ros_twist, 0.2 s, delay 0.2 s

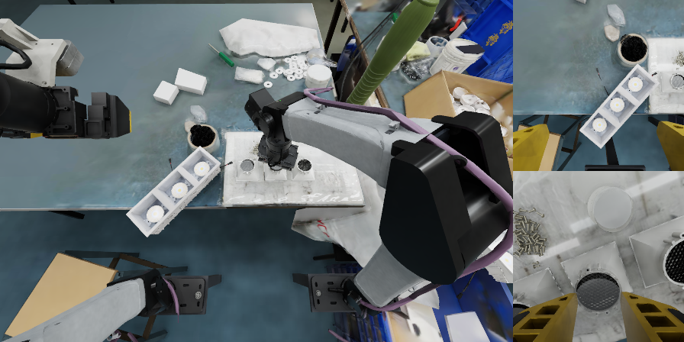R 336 -60 58, 18 -8 -98, -34 -94 1, 37. L 275 277 302, 46 2 -89, 2 -100 -1, 94. Camera 58 4 556, 44 -1 -90, -1 -100 0

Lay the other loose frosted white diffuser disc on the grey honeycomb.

right_twist: {linear: {x: 0.002, y: 0.001, z: 0.000}, angular: {x: -0.01, y: -0.01, z: 0.00}}
right_gripper: {position: 0.048}
left_twist: {linear: {x: 0.000, y: 0.000, z: 0.000}, angular: {x: 0.00, y: 0.00, z: 0.00}}
left_gripper: {position: 0.094}
